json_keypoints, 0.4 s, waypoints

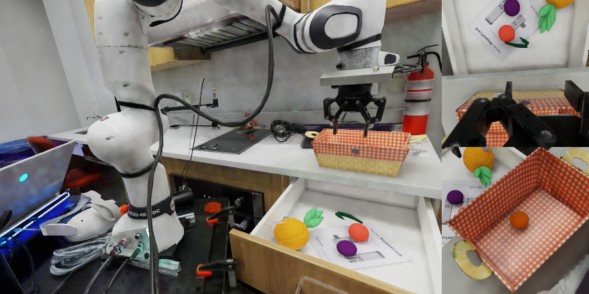R 574 80 350, 0 7 -100, -83 56 4, 69. Camera 275 -532 527, -10 95 -28, 99 7 -12
{"arm": {"points": [574.4, 71.7, 469.8, 610.8, 55.5, 348.2, 537.0, 105.0, 352.0]}}

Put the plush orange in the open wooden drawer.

{"arm": {"points": [651.8, 185.3, 456.5, 687.8, 160.3, 336.4, 615.9, 211.5, 336.6]}}
